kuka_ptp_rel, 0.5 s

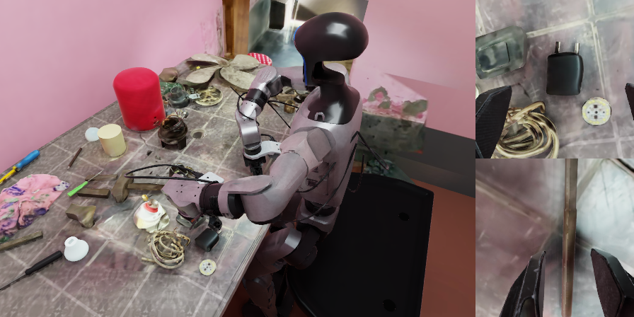R joints -85 -16 92 4 -15 -37 71, 155 11 34, -15 -10 -98, -55 84 0, 32. L joints -57 107 -73 0 -28 -22 -71, 188 268 102, -7 -34 -94, -98 19 0, 81. Camera -98 658 769, 32 -65 -69, -89 -45 0

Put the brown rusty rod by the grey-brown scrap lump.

R: PTP_REL {A1 0.94, A2 1.83, A3 3.14, A4 3.07, A5 -2.98, A6 0.20, A7 -4.06}
R: GRIP(0.0)
L: GRIP(82.2)
